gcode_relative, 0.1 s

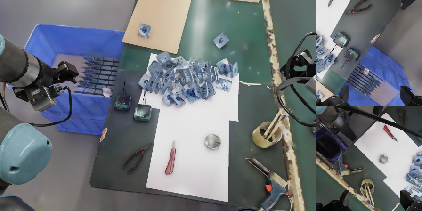R 387 -312 477, 4 -2 -100, 72 70 1, 87. L 409 285 361, 32 5 -95, -58 80 -16, 88. Camera 126 -41 902, 44 7 -89, 15 -99 0

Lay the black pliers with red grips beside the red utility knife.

T1 G91 G1 X0.0 Y0.0 Z0.0 A0.0 B0.0 C0.0 S87.6
